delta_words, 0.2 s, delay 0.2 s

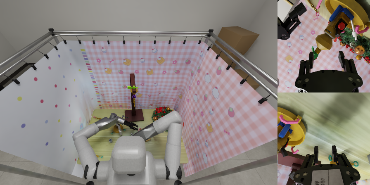R -28 1071 388, -5 95 31, -83 13 -55, 30. L -13 1026 498, 91 32 -26, 1 61 79, 55. Camera 1173, 1 72 69, 100 -1 0

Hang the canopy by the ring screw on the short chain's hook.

R right 0 tipaway 0 open 1 L left 10 up 15 away 1 tipnear 16 ccw 8 tipleft 1 open 1
